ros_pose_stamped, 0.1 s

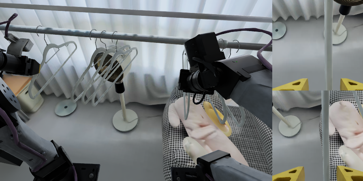R 261 -183 197, 66 -7 -75, -12 -99 -2, 30. L 331 416 192, 64 -8 -76, -12 -99 1, 28. Camera -113 -17 568, 67 4 -74, 4 -100 -1
right_pose: {position: {x: 0.2605, y: -0.1833, z: 0.1970}, orientation: {x: 0.932, y: -0.061, z: 0.356, w: 0.015}}
right_gripper: {position: 0.0296}
left_pose: {position: {x: 0.3305, y: 0.4164, z: 0.1921}, orientation: {x: 0.938, y: -0.055, z: 0.342, w: 0.024}}
left_gripper: {position: 0.0283}

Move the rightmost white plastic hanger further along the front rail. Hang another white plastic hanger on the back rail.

right_pose: {position: {x: 0.2343, y: -0.2019, z: 0.2096}, orientation: {x: 0.941, y: -0.041, z: 0.335, w: 0.015}}
right_gripper: {position: 0.0302}
left_pose: {position: {x: 0.3016, y: 0.3868, z: 0.2117}, orientation: {x: 0.931, y: -0.071, z: 0.357, w: 0.031}}
left_gripper: {position: 0.0297}
